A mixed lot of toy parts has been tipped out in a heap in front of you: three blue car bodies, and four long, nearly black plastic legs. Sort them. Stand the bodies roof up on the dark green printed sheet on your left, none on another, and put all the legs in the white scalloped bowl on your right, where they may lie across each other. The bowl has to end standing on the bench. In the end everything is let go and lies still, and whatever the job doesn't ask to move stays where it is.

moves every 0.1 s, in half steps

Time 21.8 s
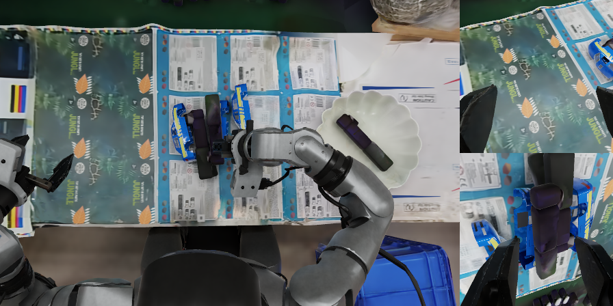C582 R509693279465593512406465497045e564654251 L434670276533560573593494463080e428665213

R492500496
R492500498
R494500498
R496500500
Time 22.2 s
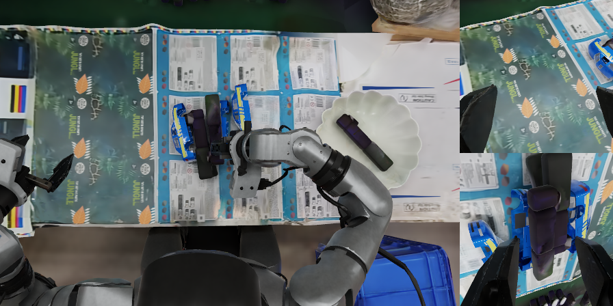C582 R508693278465593512406465495045e564654252 L434670276533560573593494463080e428665213

hold
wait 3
R496506504491498488500
R492512508483494479500
R492518506475492471506
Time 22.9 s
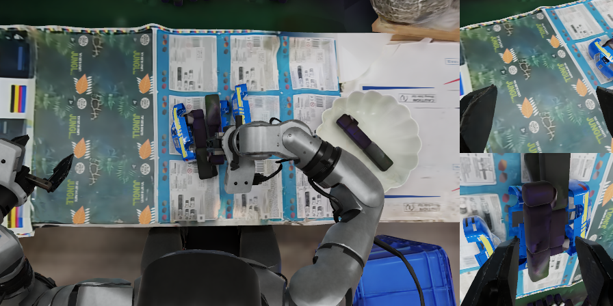C582 R506694280471595507404472493046e559652255 L434670276533560573593494463080e428665213

R500524506470494467506
R502530502479498479500e461472530
R504536498488502491500e485482515
R506540494494502496500
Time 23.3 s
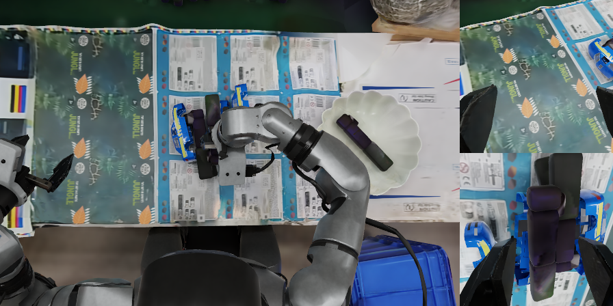C582 R505698280482598497402482493050e552649261 L434670276533560573593494463080e428665213

R498536496
R498530500
R500524502
R500518502
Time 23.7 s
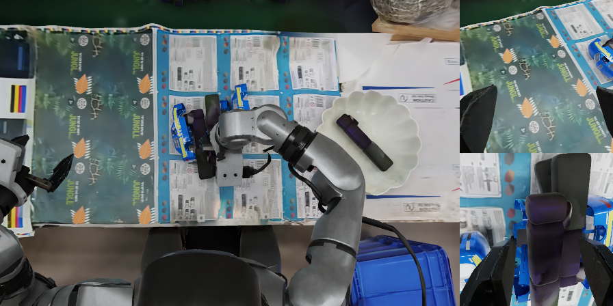C582 R505703280482598496402482493050e551650260 L434670276533560573593494463080e428665213

R500510500500502500460
R502504500500502500460
R502502500500502500464
R502502500500500500467
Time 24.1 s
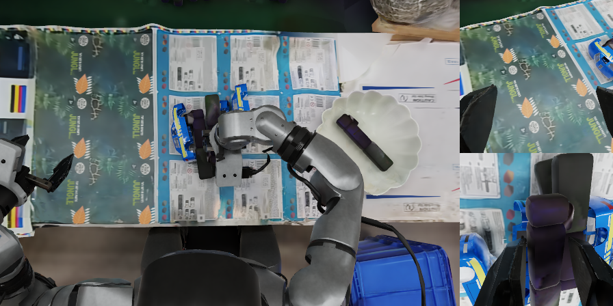C582 R505704280482598496402482493034e551650260 L434670276533560573593494463080e428665213

R504502500500500498467
R504502500500502498467
R502458500
R502416500
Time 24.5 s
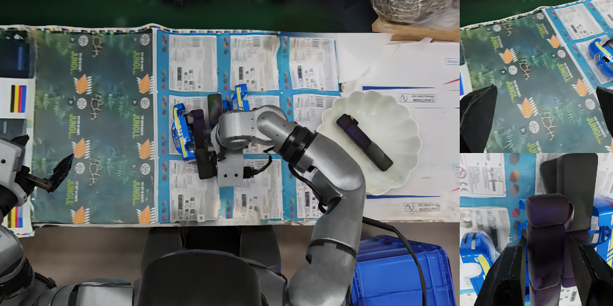C582 R506703280484599497401484494034e551650260 L434670276533560573593494463080e428665213

R494390498498516504490
R488390497496532506490e520436509
R490396494496542504490e518432507
R494400492494546502490
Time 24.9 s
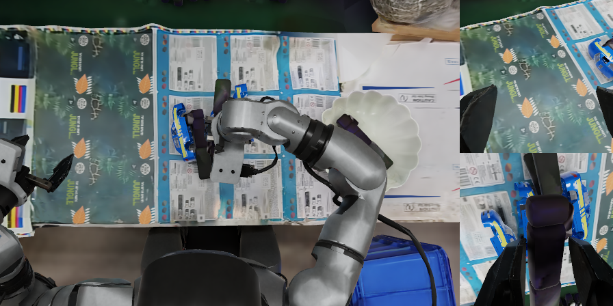C582 R506682281484599501402484512034e555638262 L434670276533560573593494463080e428665213

R493442488492530502490
R494470494496514502490
R496488500
R496490502
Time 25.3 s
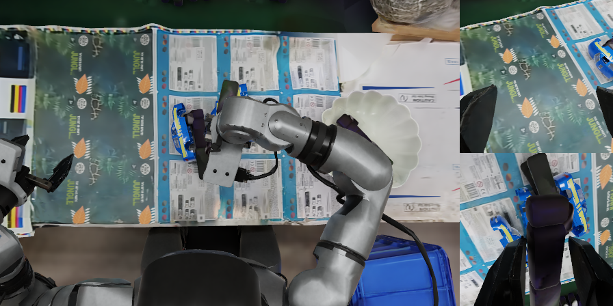C582 R506677280484599500404485522034e556636262 L434670276533560573593494463080e428665213

R494492502
R494492502
R496494502
R498496500
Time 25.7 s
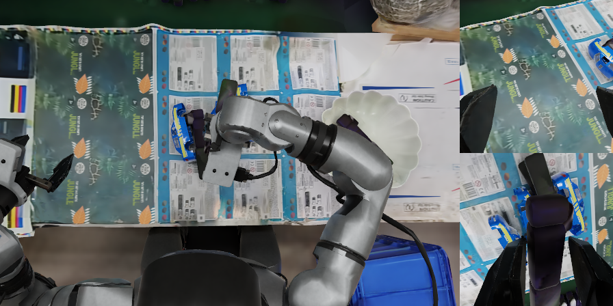C582 R505676280483599500404484522034e556635262 L434670276533560573593494463080e428665213

hold
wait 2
R502500506498508502490e502500500
R511506523494526504490e506504498
R526514547488552507490e512508493
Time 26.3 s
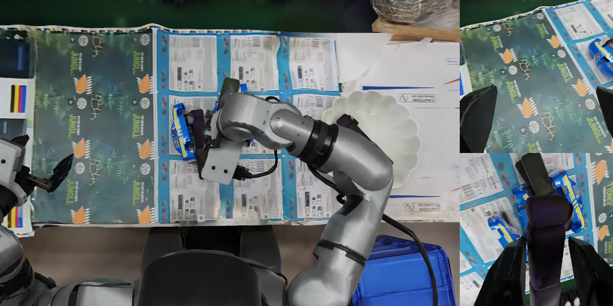C582 R506677282482598500406483530034e557636262 L434670276533560573593494463080e428665213

R552524572484580509490e519512489
R578532588483602511490e525512485
R609540599483620511490e529514483
R643548597482632507490e529514481
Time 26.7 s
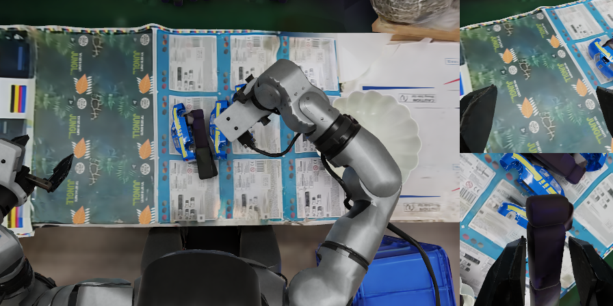C582 R520683297477597502443484581034e561638259 L434670276533560573593494463080e428665213

R678554583484642501490e529514479
R707558560486644495490e531512476
R722556527489640488490e529510477
R724550493489632485490e527508477
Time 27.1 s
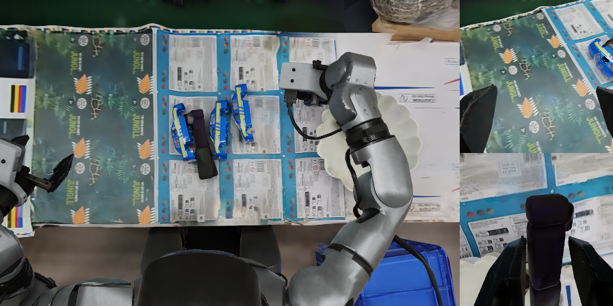C582 R550692306484598510514492599034e565640256 L434670276533560573593494463080e428665213

R710542464489620481490e525506477
R680530447489602481490e519506481
R643520443491578480490e515504483
R596512455493550484490e512502489
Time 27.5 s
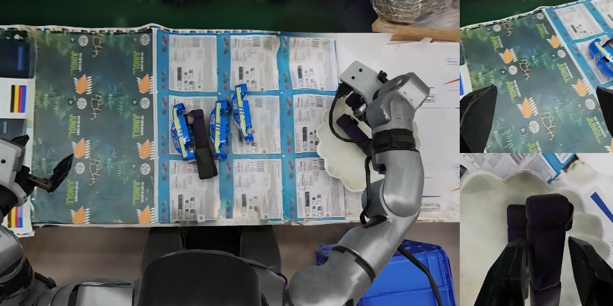C582 R581698299500600509570493571033e569641253 L434670276533560573593494463080e428665213

R553506473496524490490e506500494
R525502485498510494490
R519502489498504494490
R518502491498502494490
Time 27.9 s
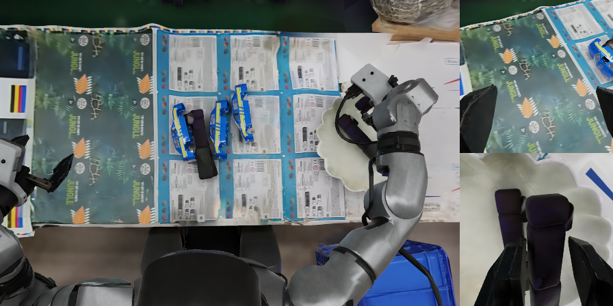C582 R586698297503600508577492564033e570641252 L434670276533560573593494463080e428665213

R514502493498500494490
R512502493498500494490
R512502493
R510502494
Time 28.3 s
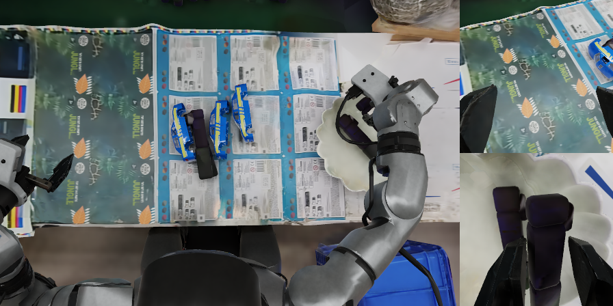C582 R586698297504600508577492564033e570641252 L434670276533560573593494463080e428665213

R508500496
R506500498
hold
hold
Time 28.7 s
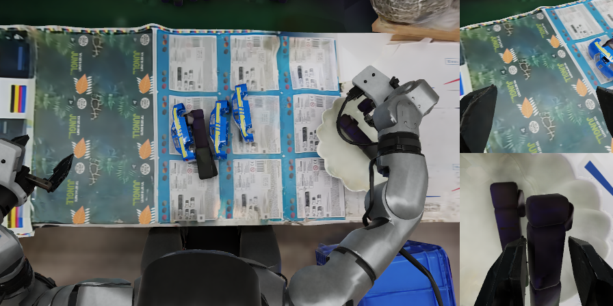C582 R587698296505600508577491564033e570642252 L434670276533560573593494463080e428665213

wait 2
R498512500
R496524502502502500490
R496532502
R494532504504502500490
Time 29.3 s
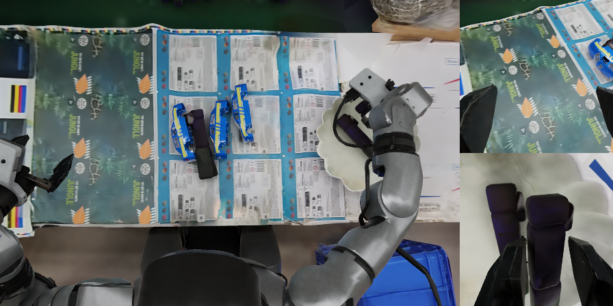C582 R587702296507599508577490563033e569643252 L434670276533560573593494463080e428665213

R496524504
R496518504
R494508504502502504514
R496504502502502504512
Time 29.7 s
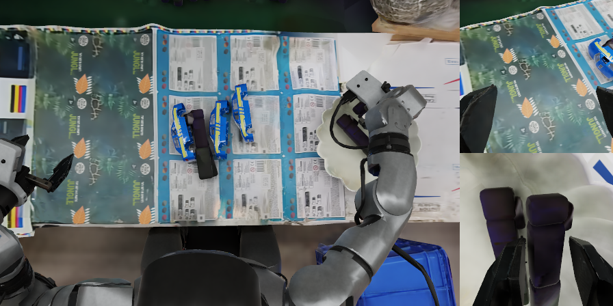C582 R587705296508599509577488563039e568645253 L434670276533560573593494463080e428665213

R496500502502500502509
R496500500
hold
R496500500
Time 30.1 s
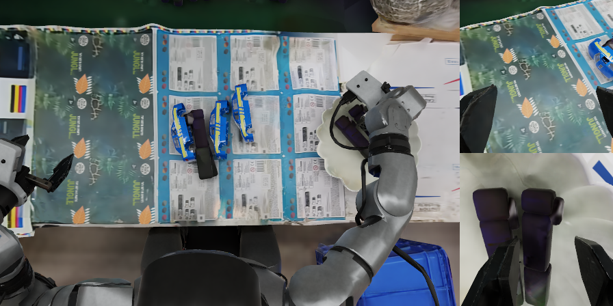C582 R587705296508599509577488563044e568644252 L434670276533560573593494463080e428665213

R494466498
R494430496
R482408497498482500505
R466408498496464500500
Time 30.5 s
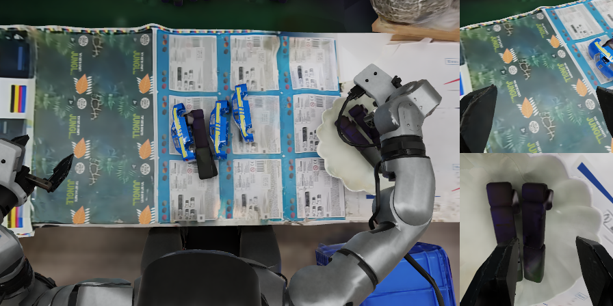C582 R586693296507599510574488566047e572639250 L434670276533560573593494463080e428665213

R474444495496470500500
R486478497498484498500
R492498500
hold
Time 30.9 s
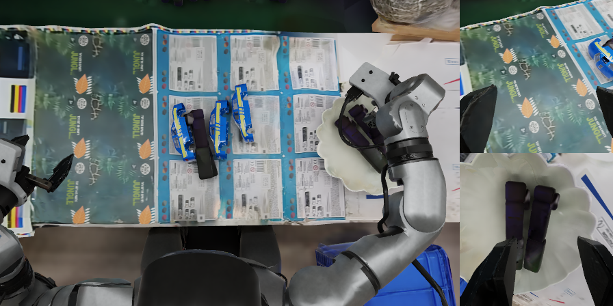C582 R583688296505599509568489573049e574636248 L434670276533560573593494463080e428665213

hold
hold
hold
hold
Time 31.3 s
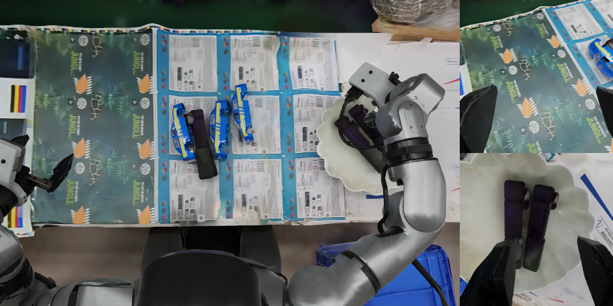C582 R584688296506599509567489573049e574636248 L434670276533560573593494463080e428665213

R490502506500494500500e498500502
R463506522502474498500e490502510
R418512540502444494500e479504523
R368516554504414492500e468506536
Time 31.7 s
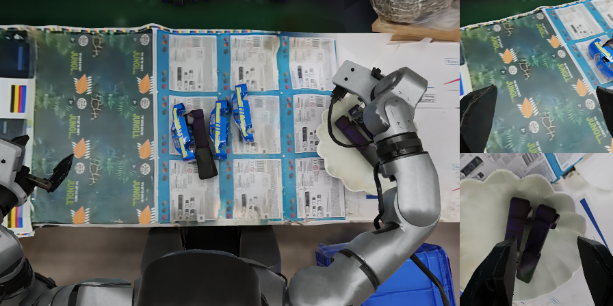C582 R574689301506599512550487586049e571636251 L434670276533560573593494463080e428665213

R326518552506388490500e456504544
R292518536505368488500e446500547
R266520505505352488500e436494549
R260522464505344486500e428488546
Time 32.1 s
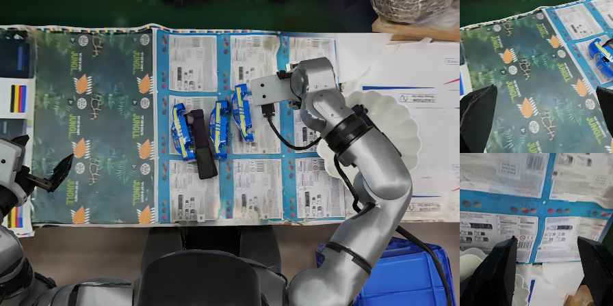C582 R537691306499598519471482594049e561635259 L434670276533560573593494463080e428665213

R276526419501342486500e426484540
R308532381495346484500e424482534
R353536357489354483500e425480526
R405536352487370479500e431480517
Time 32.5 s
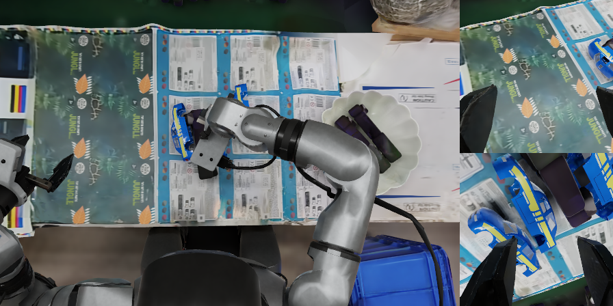C582 R505695291492599514410487541049e549632265 L434670276533560573593494463080e428665213

R449534364485392479500e442482511
R479530391485418481500e454486506
R494520426489448487500e470492503
R500510462494476494500e486496501
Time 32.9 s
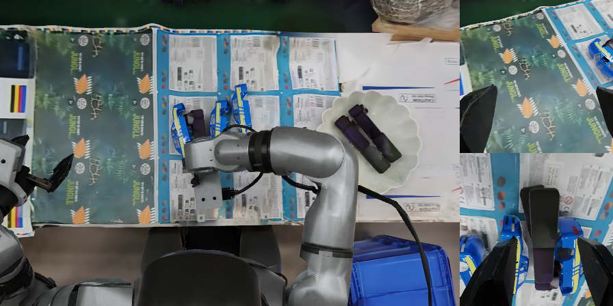C582 R499699271499600504401499487049e540629267 L434670276533560573593494463080e428665213

R499504484496492498500
R498502492
R498502494
R496502494
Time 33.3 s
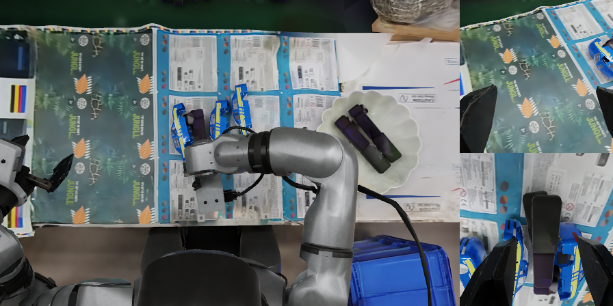C582 R499700270499600504401500484049e540629267 L434670276533560573593494463080e428665213

R496500494
R498500496
hold
hold
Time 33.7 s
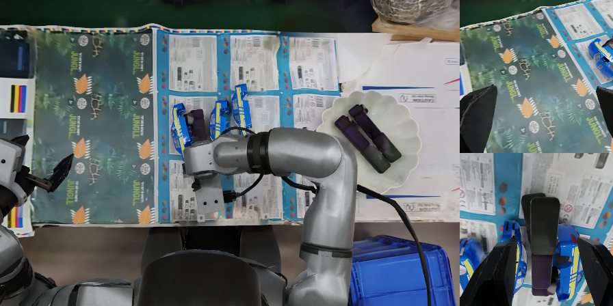C582 R499700270499600503401500484049e539629267 L434670276533560573593494463080e428665213

hold
hold
hold
R500508502496498500500
R502514504490494498500
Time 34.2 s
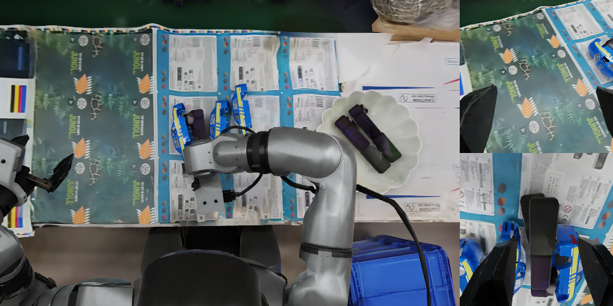C582 R499700270499600502401499484049e539629267 L434670276533560573593494463080e428665213

R502524504492496498500
R504530502
R504534500
R504536504
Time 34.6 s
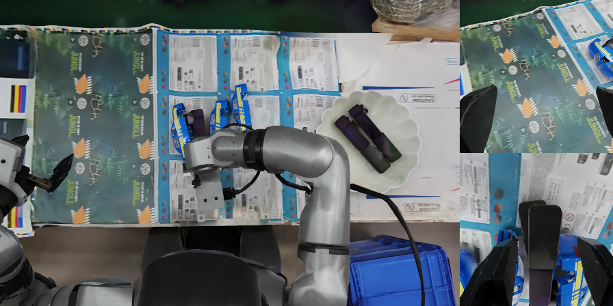C582 R499705269499600498402499482049e538633267 L434670276533560573593494463080e428665213

R502532504
R502524504
R504516504
R504510504502500498460
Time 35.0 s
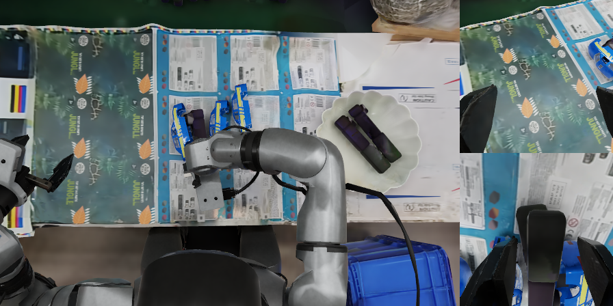C582 R499709270499600498402499482041e537635267 L434670276533560573593494463080e428665213

R502506504502500500460
R502504502502498500466
R504504500500500500472
R504504500500500500472
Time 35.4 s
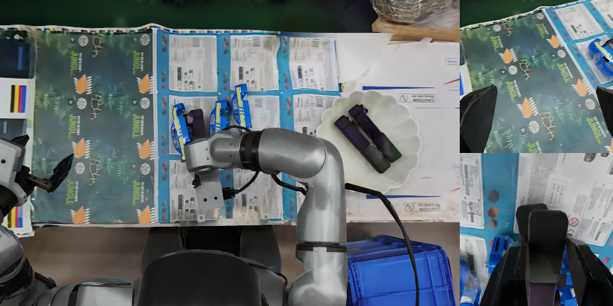C582 R499709270499600498402499482029e537635267 L434670276533560573593494463080e428665213

R504504500500500500472
R504458500
R504414500
R496390494498516500490
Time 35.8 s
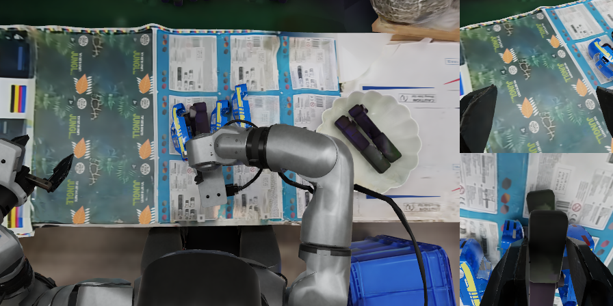C582 R500700272500600501401500484029e539630267 L434670276533560573593494463080e428665213

R491394486496532500490
R493436486496526500490
R494470490498514502490
R496492494
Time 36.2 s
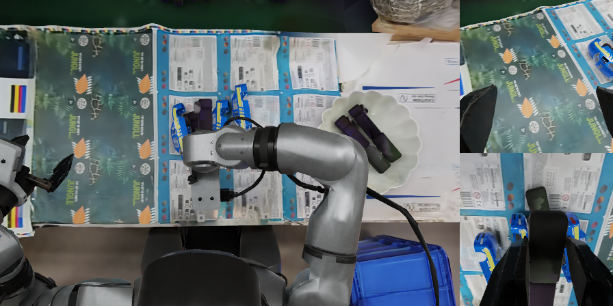C582 R500690270501600499400501496029e541623266 L434670276533560573593494463080e428665213

R496494498
R496494498
R496496498
R496496500
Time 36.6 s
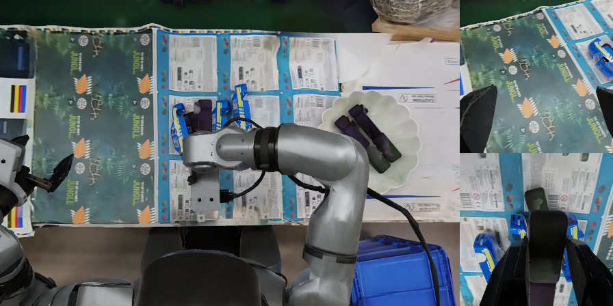C582 R499690270500600499400500496029e541623266 L434670276533560573593494463080e428665213

hold
hold
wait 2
R504500506498506500490e504502500
R517500523496528504490e520504497
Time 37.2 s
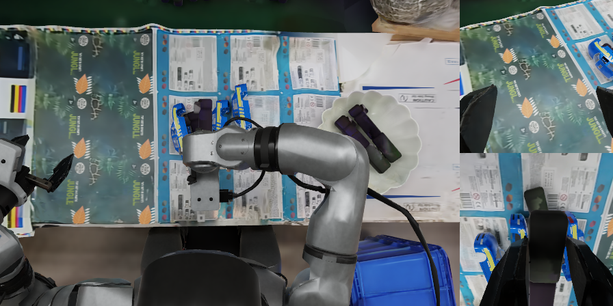C582 R500690271500600499400500499029e543623266 L434670276533560573593494463080e428665213

R536502546496560508490e542508494
R565508567494592510490e563512487
R596512577494616510490e575514478
R632516580494632506490e585514468
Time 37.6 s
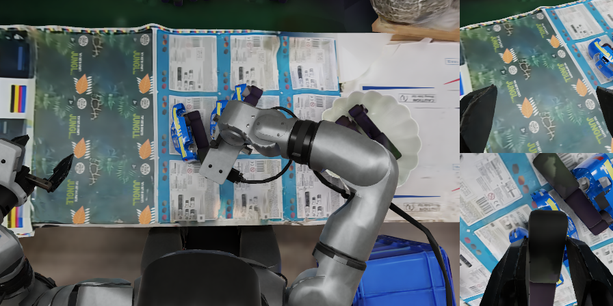C582 R514691282494600498416496554029e554625263 L434670276533560573593494463080e428665213

R663520566494642502490e584512458
R690522543494644496490e582508450
R703522512492640490490e573504444
R695518483491628484490e561502443
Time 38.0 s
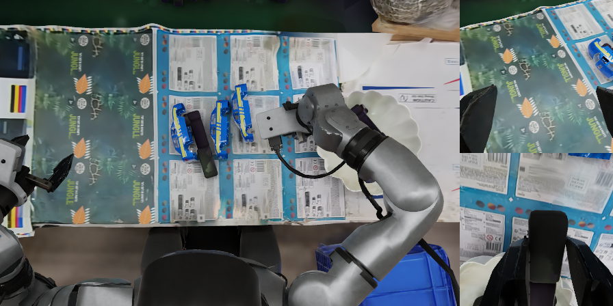C582 R543694288495600499479500598029e568626255 L434670276533560573593494463080e428665213

R670512462491610484490e548500448
R634506455491584484490e534498458
R586504466494554490490e519498473
R541502484498526494490e508500490
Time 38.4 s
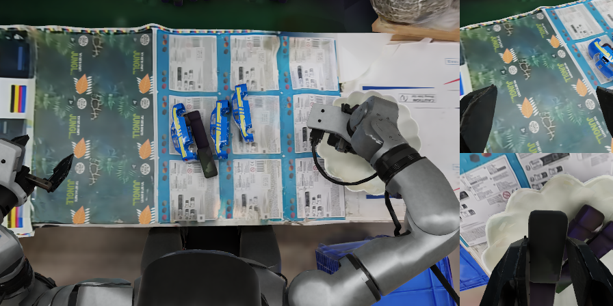C582 R568695282502600494535505594029e575626247 L434670276533560573593494463080e428665213

R518502493500510496490
R510504496
R508504496
R506504496
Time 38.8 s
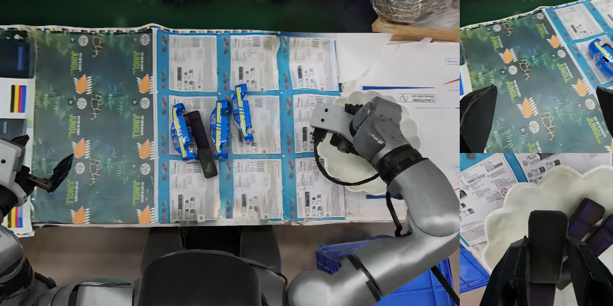C582 R569695281502600495538504593029e575626246 L434670276533560573593494463080e428665213

R506504496
R506502498
R504502498
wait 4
R502512500
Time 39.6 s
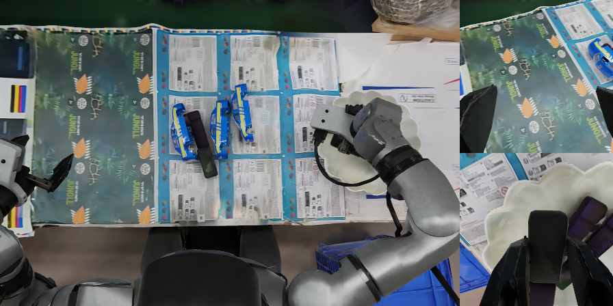C582 R570696281503600494538504592029e575626246 L434670276533560573593494463080e428665213

R502524500498502498490
R502532502498504496490
R500532504
R502532502500504496490
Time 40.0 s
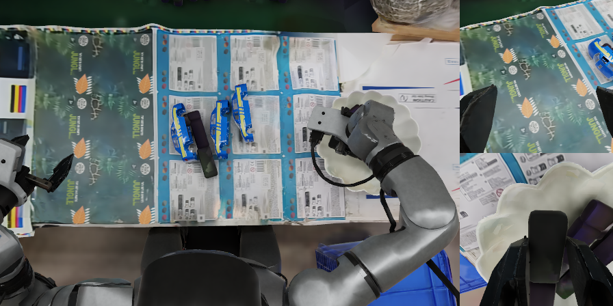C582 R570701281505600493539504592029e574629248 L434670276533560573593494463080e428665213

R502532502500504496490
R500522502
R500514502
R500512502
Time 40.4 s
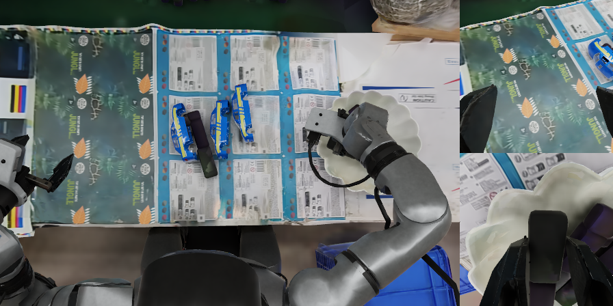C582 R571705281507600493540504592029e573631249 L434670276533560573593494463080e428665213

R498510502500502500514
R498504502500500500512
R498500502500500500509
hold
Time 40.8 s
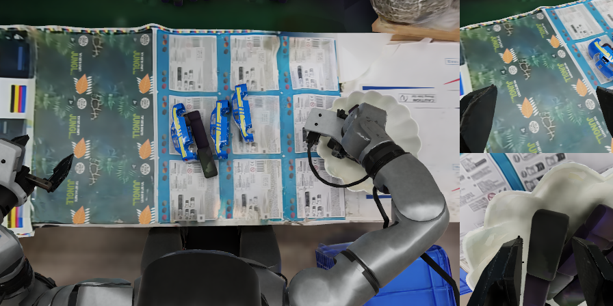C582 R571706281507600493541504591040e573632249 L434670276533560573593494463080e428665213

hold
hold
R496466502
R494430504
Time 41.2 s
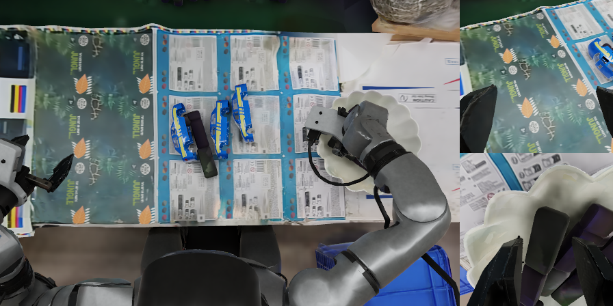C582 R570702282507600494541503591040e573630249 L434670276533560573593494463080e428665213

R484408499498484502505
R478410493496466502505
R484446493496470500500
R492482492496484498500
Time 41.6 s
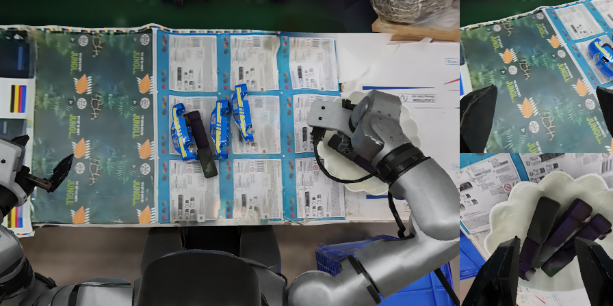C582 R568689282506600495529503596044e574622246 L434670276533560573593494463080e428665213

R498500494
hold
hold
hold
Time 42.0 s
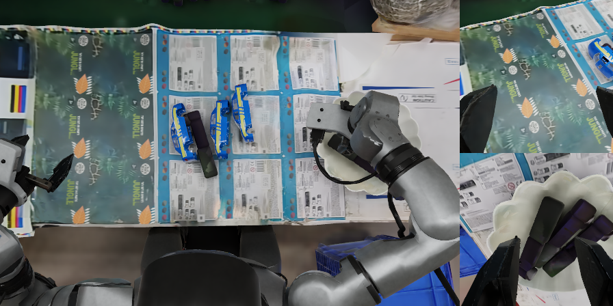C582 R567689282506600493528504596044e574622246 L434670276533560573593494463080e428665213

hold
hold
hold
R492502506502492500500e498502504
R469508518504470496500e489502517
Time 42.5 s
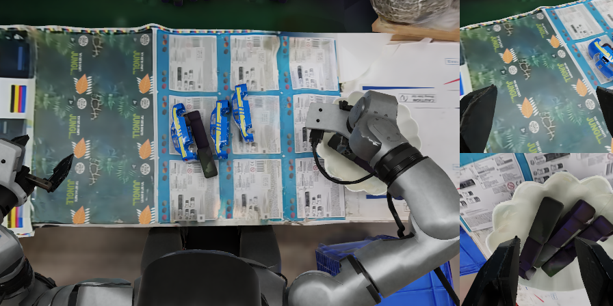C582 R567689282508600494524504597044e573622247 L434670276533560573593494463080e428665213

R435516531506438492500e476506533
R398522537509406488500e460506548
R365526531511380485500e447508555
R338526514513362487500e433506557
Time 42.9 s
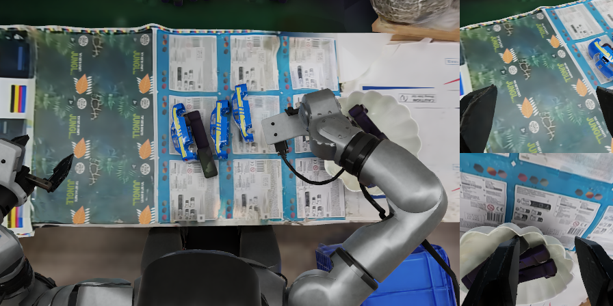C582 R546693288514599506465499594044e565623256 L434670276533560573593494463080e428665213

R323528487512350489500e423506554
R324528454510346492500e416504546
R338530422506348494500e414502538
R367528400502360496500e419500526
